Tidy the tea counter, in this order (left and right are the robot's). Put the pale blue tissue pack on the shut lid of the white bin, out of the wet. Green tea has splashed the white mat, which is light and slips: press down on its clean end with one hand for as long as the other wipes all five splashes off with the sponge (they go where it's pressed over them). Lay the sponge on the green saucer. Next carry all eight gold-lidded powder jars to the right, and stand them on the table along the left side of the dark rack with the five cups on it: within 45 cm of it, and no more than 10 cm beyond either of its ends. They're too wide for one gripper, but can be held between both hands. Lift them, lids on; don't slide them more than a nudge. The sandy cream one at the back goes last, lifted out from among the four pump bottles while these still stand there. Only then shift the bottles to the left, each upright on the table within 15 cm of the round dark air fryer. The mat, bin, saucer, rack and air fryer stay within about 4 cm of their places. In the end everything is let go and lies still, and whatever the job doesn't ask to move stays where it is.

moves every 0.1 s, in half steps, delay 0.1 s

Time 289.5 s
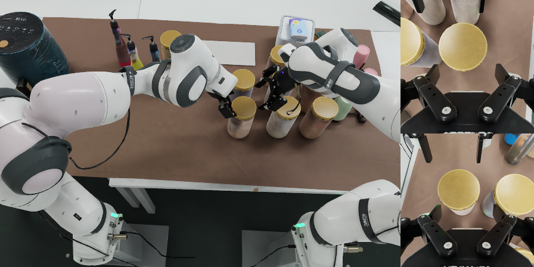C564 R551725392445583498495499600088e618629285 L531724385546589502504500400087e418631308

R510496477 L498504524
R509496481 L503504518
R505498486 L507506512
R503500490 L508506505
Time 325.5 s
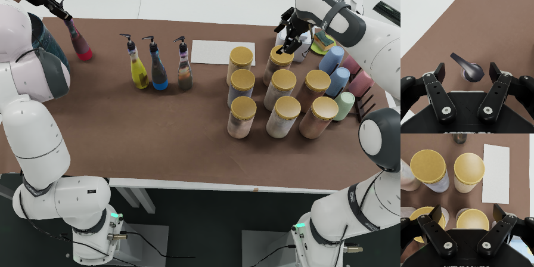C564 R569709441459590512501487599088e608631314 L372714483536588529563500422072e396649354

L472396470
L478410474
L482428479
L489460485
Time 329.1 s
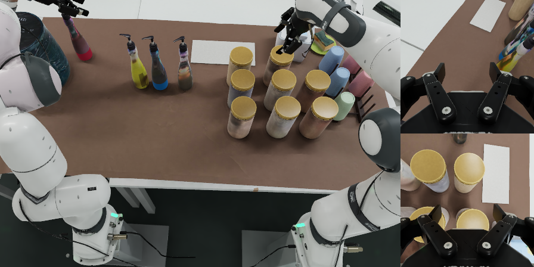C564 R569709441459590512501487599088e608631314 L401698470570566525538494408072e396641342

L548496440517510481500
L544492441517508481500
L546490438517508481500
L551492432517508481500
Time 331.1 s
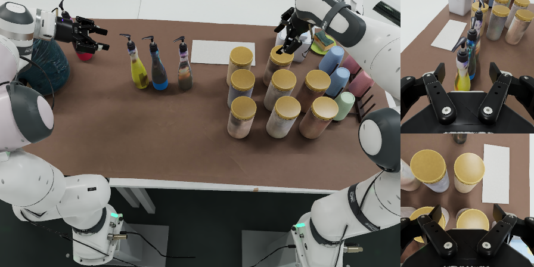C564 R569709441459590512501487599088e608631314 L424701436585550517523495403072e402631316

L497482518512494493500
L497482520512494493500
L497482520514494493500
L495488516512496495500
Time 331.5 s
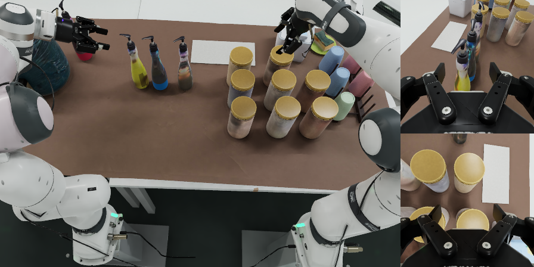C564 R569709441459590512501487599088e608631314 L425700437585549519523496403072e402631315

L495492510508498497500
L494496504
L496498502
hold
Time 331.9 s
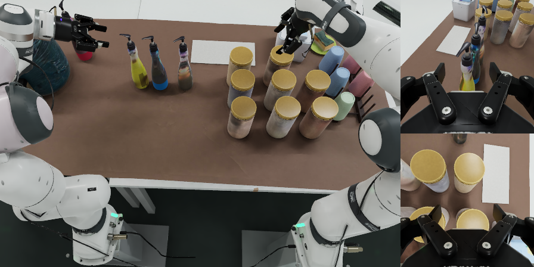C564 R569709441459590512501487599088e608631314 L424699438586547522525500403072e402631315

hold
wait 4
L510518503
L521534506
L537556509
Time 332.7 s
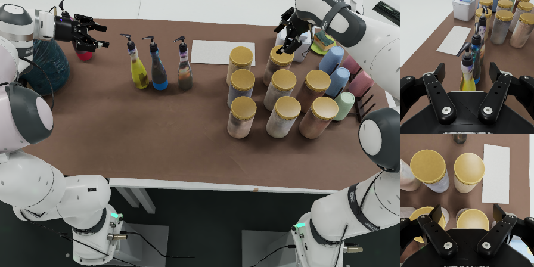C564 R569709441459590512501487599088e608631314 L424699438586547522525500403072e402631315

L547572513
L547574517
L548566519
L544552521
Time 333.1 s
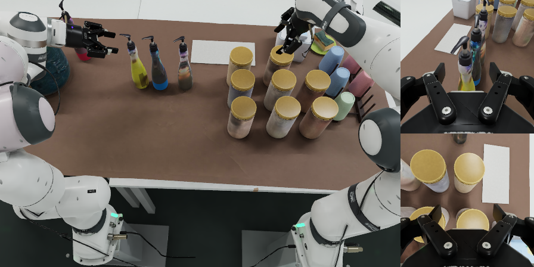C564 R569709441459590512501487599088e608631314 L431708439586547523525501403072e403631316

L540540521
L534532520
L523524518
L519520517
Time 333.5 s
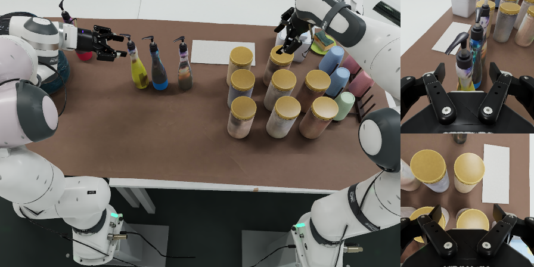C564 R569709441459590512501487599088e608631314 L436713440586547522525500403072e404631319

L519520517
L519520517
L521520516
L521520516
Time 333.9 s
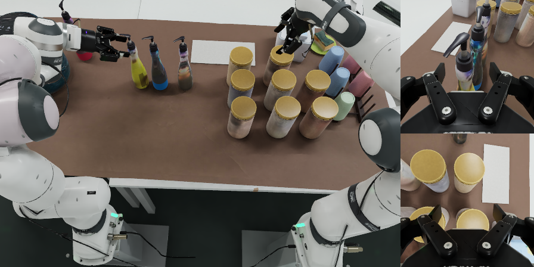C564 R569709441459590512501487599088e608631314 L438714441585547523525500403072e404632320

L521520516
L515518515
L511514513
L507512512
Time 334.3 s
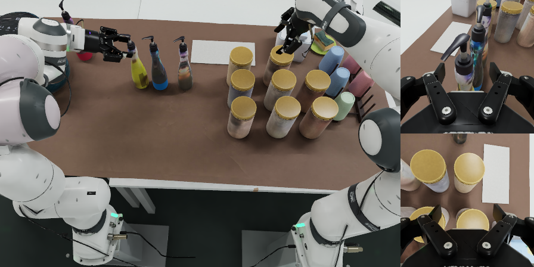C564 R569709441459590512501487599088e608631314 L440715441585547522525500403072e404632320

L505510512
L505510512
L505510512
L505510512498500500460
L503506512498500500460
L499500510500500500460
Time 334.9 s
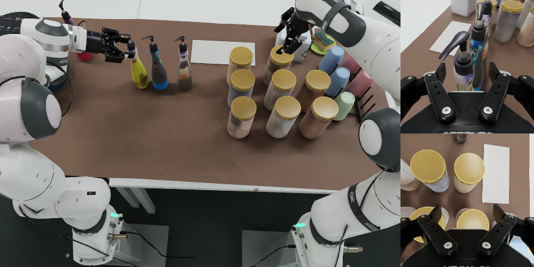C564 R569709441459590512501487599088e608631314 L441717441585547522525500403061e404632321

L497496508500500500460
L496496504500500500462
L498496502500500500465
L498496502500500500465
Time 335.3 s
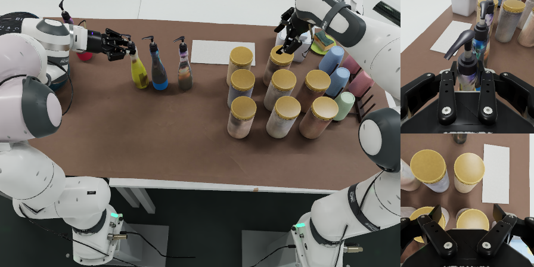C564 R569709441459590512501487599088e608631314 L441717442585547522525500403035e404632322

L498496502500500500466
L498496500
L498496500
hold
L500496498
L500496498
L500496498
L500496498
L500496498
L500496498
L500496498
L500496498
L500496498
L500496498
L500496498
L500496498
L500496498
L500496498
L500476498
L500454498
L481440489500498500490
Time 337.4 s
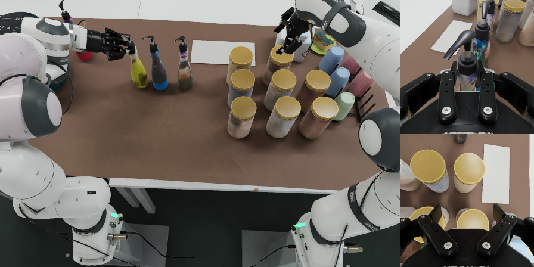C564 R569709441459590512501487599088e608631314 L441717443585547522525500403034e404632322

L462430479498492498490
L437442465498486498490
L420456454498482498490
L414472446498480498490
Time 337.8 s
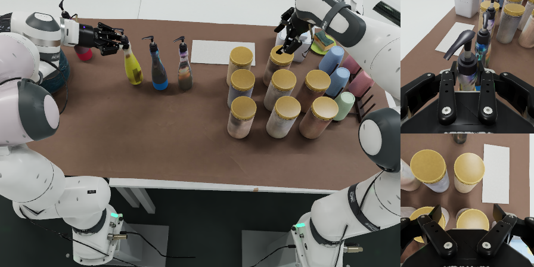C564 R569709441459590512501487599088e608631314 L435710443584548525528501404034e404631319

L442484450498484496490
L446488448498484496490
L444488448500484496490
L432488447500482498490
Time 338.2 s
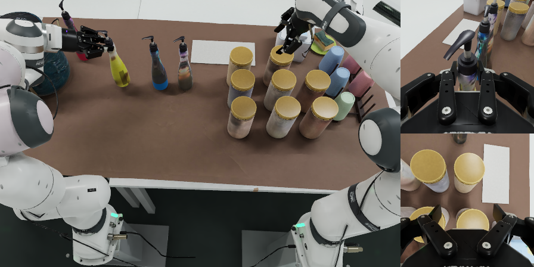C564 R569709441459590512501487599088e608631314 L423709438582548531535500406034e403630313

L442486454500484498490
L438486452500482498490
L436486453502482498490
L428486449502480498490
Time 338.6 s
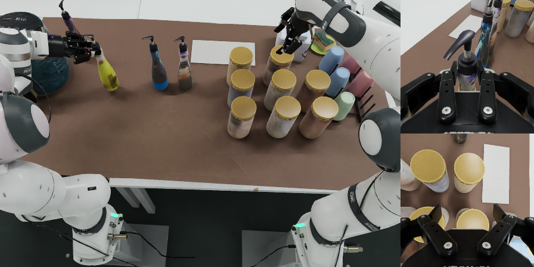C564 R569709441459590512501487599088e608631314 L411709434579548538543500410034e402630308

L445486456502484498490
L443486456502482498490
L440488454502482498490
L430488453502480498490
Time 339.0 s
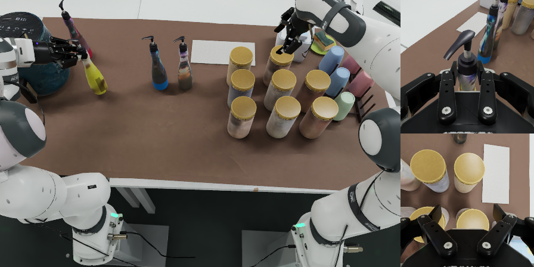C564 R569709441459590512501487599088e608631314 L400709430576548544550500414034e402630304

L445488458502482498490
L445488456502482498490
L442488454502480498490
L434490451502478498490
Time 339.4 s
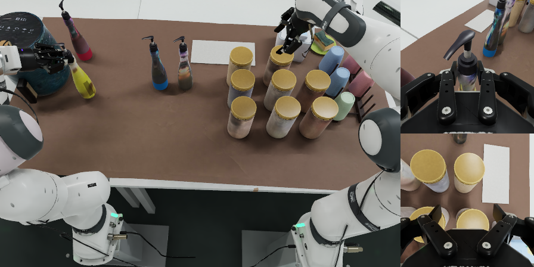C564 R569709441459590512501487599088e608631314 L388709426572548550558500418034e402630300

L449488458502482498490
L446490454504480498490
L446492452504478498490
L444494448504476498490
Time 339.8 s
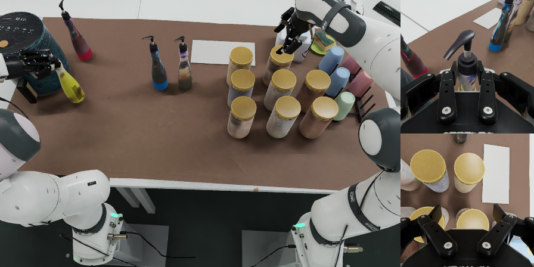C564 R569709441459590512501487599088e608631314 L377710420567548556565499424034e402630297

L454508451502480500490
L471518460504484500490
L492514473504490500490
L505506484504494500490
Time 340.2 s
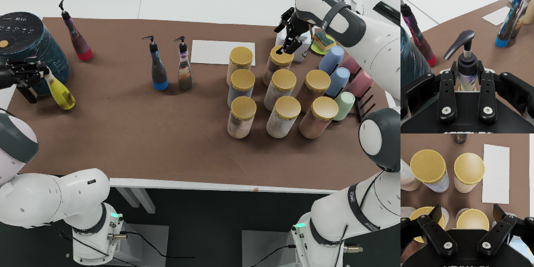C564 R569709441459590512501487599088e608631314 L368713415562548562571498430034e402630295

L511500491506496502490
L512498493506498502490
L510502493506498502490
L512504495506498502490
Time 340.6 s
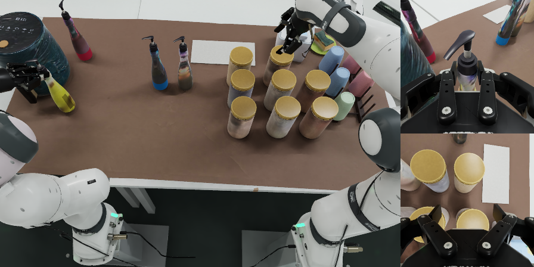C564 R569709441459590512501487599088e608631314 L368715414561549562572497431034e402630295

L510508495506498502490
L510510497506496502490
L508508497506496500490
L508504499508496499490
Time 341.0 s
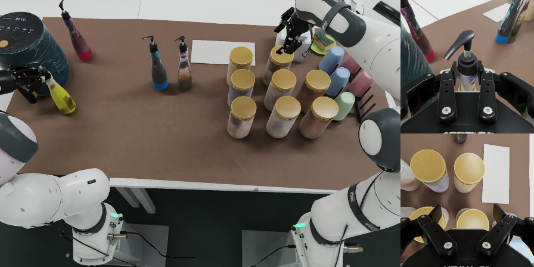C564 R569709441459590512501487599088e608631314 L368716413561549562572498431034e402630295

L508498501508498499538
L506496502508498499538
L506496502508496499538
L508500501506496500528
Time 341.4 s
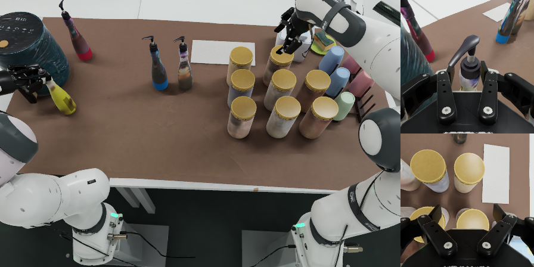C564 R569709441459590512501487599088e608631314 L368716413561549563572498431050e402630295

L510508497504498500515
L510514495
L508514495
L504510498
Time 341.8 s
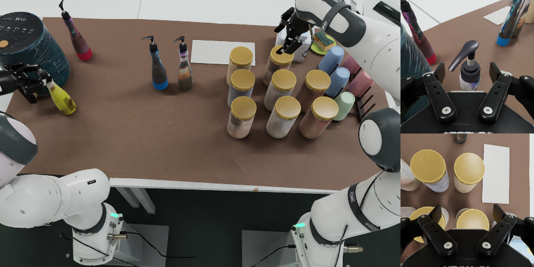C564 R569709441459590512501487599088e608631314 L369716413561547564572500431072e402630294

L502504500
hold
hold
hold
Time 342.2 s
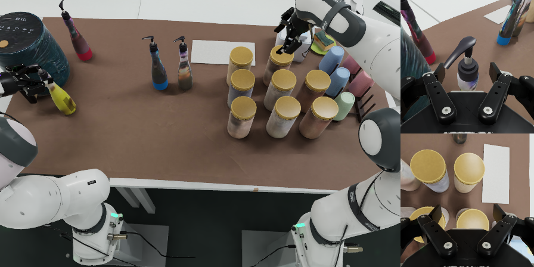C564 R569709441459590512501487599088e608631314 L369717413560547564573500432072e402630293

hold
L489494491
L480486479
L467472464
L456458449
L456440441
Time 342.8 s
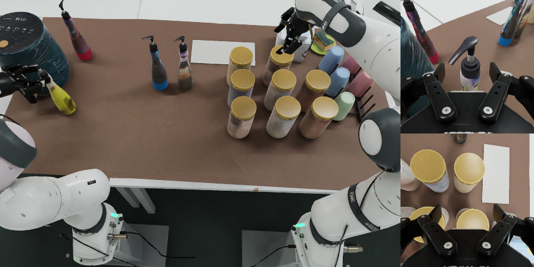C564 R569709441459590512501487599088e608631314 L367715412559546566574501433072e403631291

L454426441494504500500
L465430455492504501500
L475440466490504499500
L486466477490504499500
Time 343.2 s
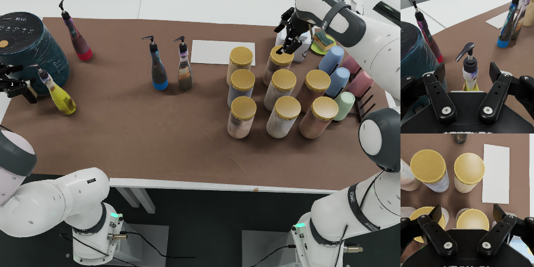C564 R569709441459590512501487599088e608631314 L361704405559544567574503433072e404631286

L493486482488504499500
L495500484488504499500
L495502484488504499500
L495502486488504499500
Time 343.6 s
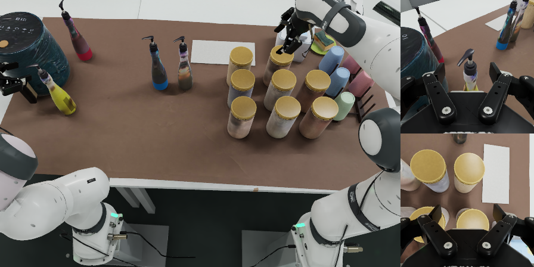C564 R569709441459590512501487599088e608631314 L360701405559544568574504433072e405632284

L493502486488504499500
L491502489490502501500
L492502495494502500500
L496504498
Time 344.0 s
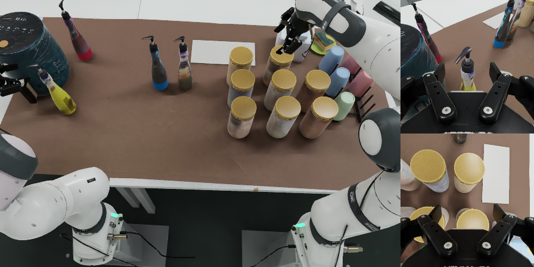C564 R569709441459590512501487599088e608631314 L360701403560546565573501432072e405632284

L498506502
L498508504
L498508504
L498506504
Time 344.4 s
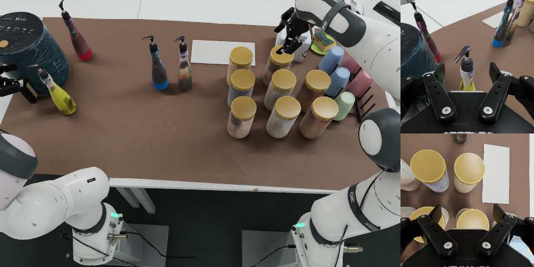C564 R569709441459590512501487599088e608631314 L360701402561547565573500432072e405632285

L498502504
hold
hold
hold
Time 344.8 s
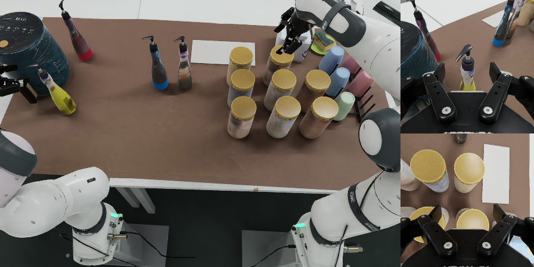C564 R569709441459590512501487599088e608631314 L359702403561547564573499431072e405631286

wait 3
L498478498500498502500
L498458496498496502500
L518430505494490504500
L543410513490484505500
L570418523488482507500
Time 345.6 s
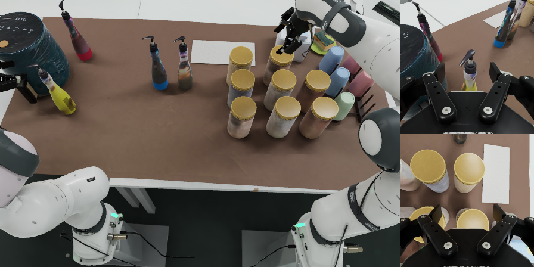C564 R569709441459590512501487599088e608631314 L359697404559549564574499433072e406632285

L582434526491482509500
L588456528491482509500
L565480513494484506500
L565494515494484506500
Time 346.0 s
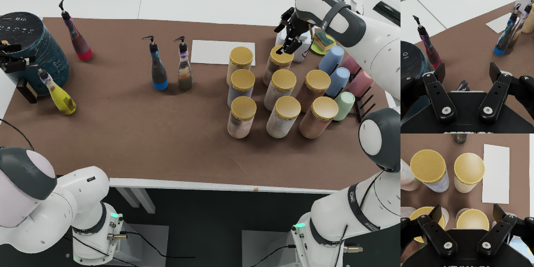C564 R569709441459590512501487599088e608631314 L370686411554555564578498437072e413633279

L570498519494484504500
L580498526494484504500
L568496519498486502500
L572494521500486502500
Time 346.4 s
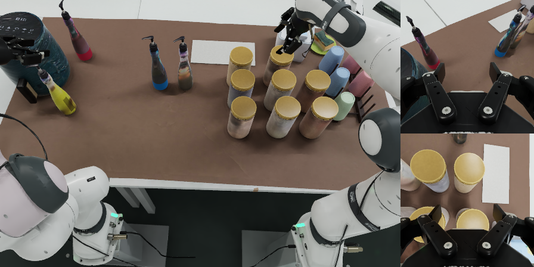C564 R569709441459590512501487599088e608631314 L380686416548560564580499441072e418634277

L576494524500484500500
L586494530500484500500
L574494523502486498500
L574496519502486498500
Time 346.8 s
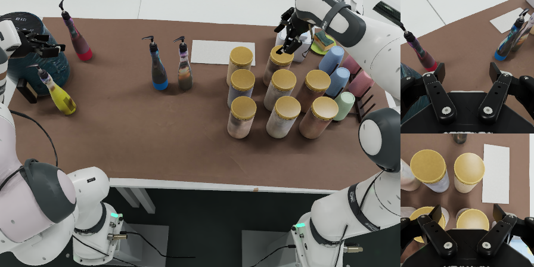C564 R569709441459590512501487599088e608631314 L390686421544564563583499444072e420635276

L575498516502484498500
L586498520502484498500
L571496511502486498500
L573500509502486498500
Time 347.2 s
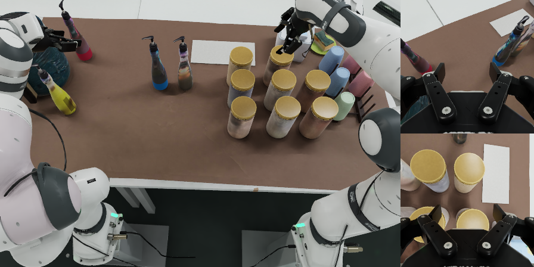C564 R569709441459590512501487599088e608631314 L402687426540566563585499447072e422636276

L575502506502486498500
L587504508502486498500
L570502503504486498500
L570504499504486498500
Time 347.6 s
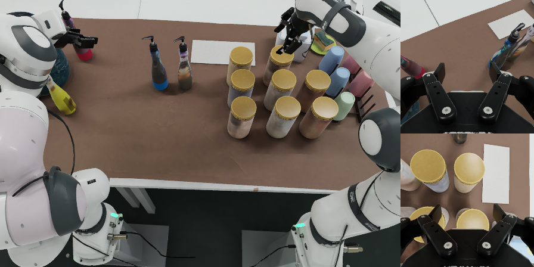C564 R569709441459590512501487599088e608631314 L413689430538568563586499450072e424636276

L572506497504486498500
L582508496504486498500
L566504493504488498500
L567508489504490498500
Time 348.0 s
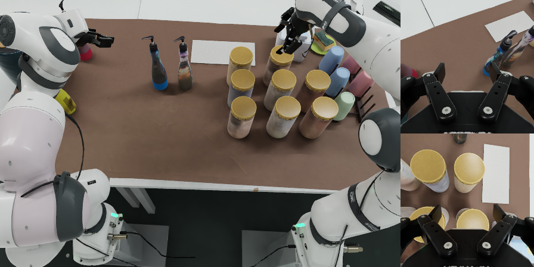C564 R569709441459590512501487599088e608631314 L425691432535570563588499452072e426636276

L567510487504488498500
L579514488504488498500
L563510487504488498500
L559510486506490498500
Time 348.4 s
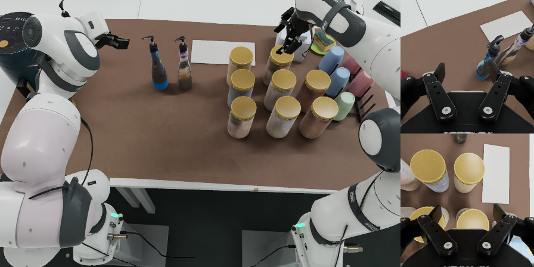C564 R569709441459590512501487599088e608631314 L437694432533571563589500454072e427637275

L551510486506490498500
L549510484506490496500
L543510485504490496500
L535508485504490496500
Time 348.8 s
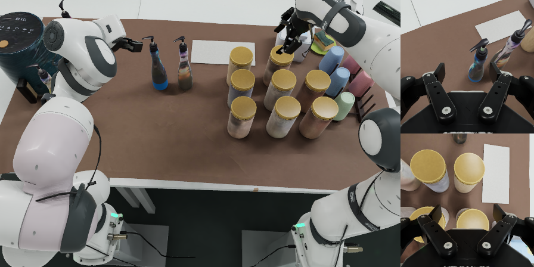C564 R569709441459590512501487599088e608631314 L446697431531571563589500455072e429637275

L519502489506492496500
L515500491506492496500
L511500491506492496500
L513500491506492496500
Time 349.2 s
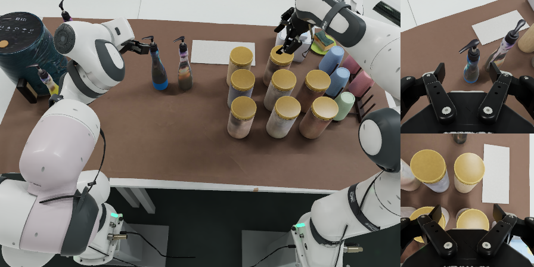C564 R569709441459590512501487599088e608631314 L451698431531572563589500455072e430638275

L513502491506492496500
L515502491506492496500
L513502491506492496500
L509500491506492496500
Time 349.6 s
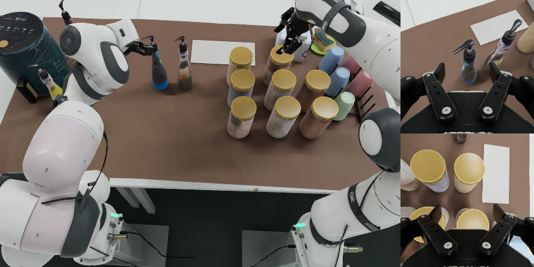C564 R569709441459590512501487599088e608631314 L454699430530572563590501456072e430638275

L503498492506492496500
L499496492504492496500
L496496494504494494500
L496496494506494496500
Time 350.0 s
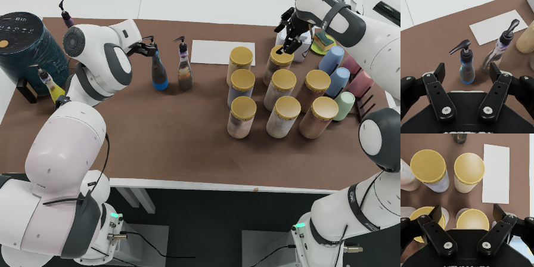C564 R569709441459590512501487599088e608631314 L455699430530572563590501456072e430638274

L496496494506494496500
L495496492504494496500
L495496492
L496494494
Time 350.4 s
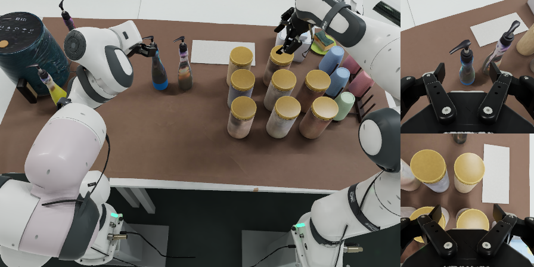C564 R569709441459590512501487599088e608631314 L455700430530570565591500458072e430638274

L496492496
L496494496
L498496496
L498496494
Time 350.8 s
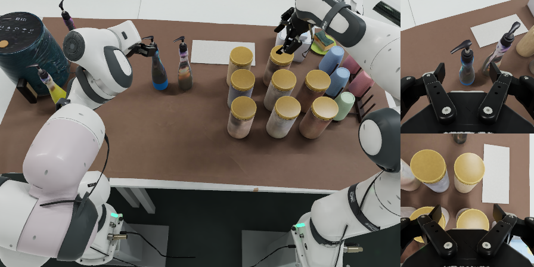C564 R569709441459590512501487599088e608631314 L455699430530570565591499459072e429638274

L500498496
L500500496
hold
hold
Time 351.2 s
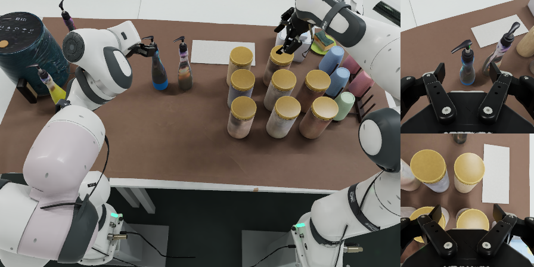C564 R569709441459590512501487599088e608631314 L454699429530569566591500459072e430638273

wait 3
L507516510
L509530517
L516554533
L522570547
L524574552
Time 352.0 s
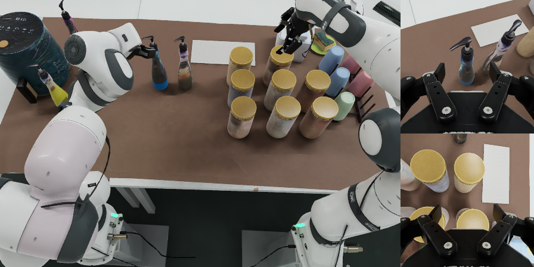C564 R569709441459590512501487599088e608631314 L455702429529569566592499460072e429638274

L524568556
L524554556500506502500
L524540556502506502500
L526528552502506500500
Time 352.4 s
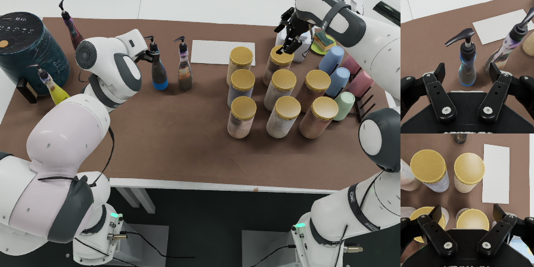C564 R569709441459590512501487599088e608631314 L456711433528570565592499461072e427634284

L523520544502506500500
L521516541502506500500
L519514539504506500500
L519514539504506502500
